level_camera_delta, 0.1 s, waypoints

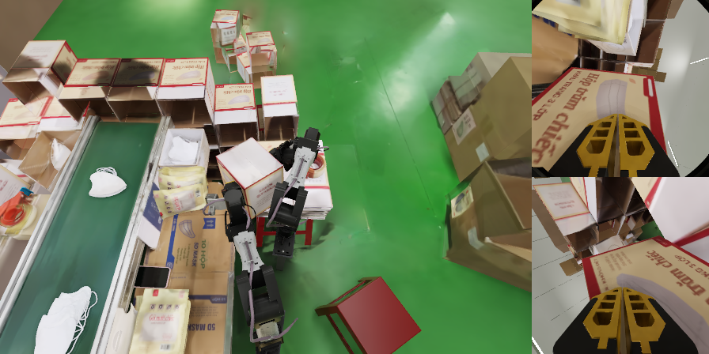R 17 919 650, -76 53 38, 32 81 -49, 0. L -131 928 523, -23 34 91, -17 -94 31, 0. Camera 1135, 0 86 52, 100 0 0

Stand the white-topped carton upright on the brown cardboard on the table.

R449486461499474509500 L507483466506493499501
